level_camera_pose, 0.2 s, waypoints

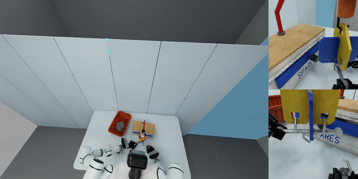R 184 1303 339, -26 55 79, 95 -3 33, 20. L 44 1247 350, 79 52 32, 38 -1 -92, 10. Camera 1340, 1 73 68, 100 -2 0
R546826335474555579595497533020 L511812337579552532538499408010

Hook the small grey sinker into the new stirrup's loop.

R536824335481555581597500523000 L511812337579552532537499407000
